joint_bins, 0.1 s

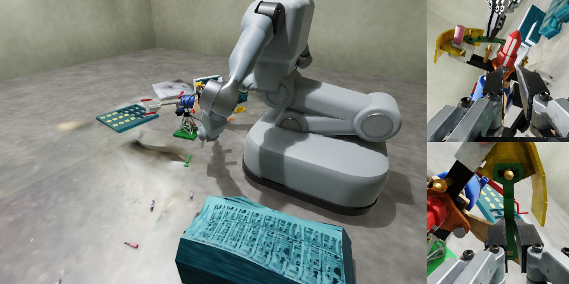R joints -74 47 -12 109 -13 -7 22, 441 -87 296, 90 39 -19, 41 -63 66, 10. L joints 59 -36 35 -90 39 -26 -41, 335 48 266, 55 -84 3, -42 -30 -86, 14. Camera -277 1069 770, 41 -73 -54, -87 -49 1

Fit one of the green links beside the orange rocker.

127 129 130 129 135 130 127 0 128 128 128 128 128 128 128 36
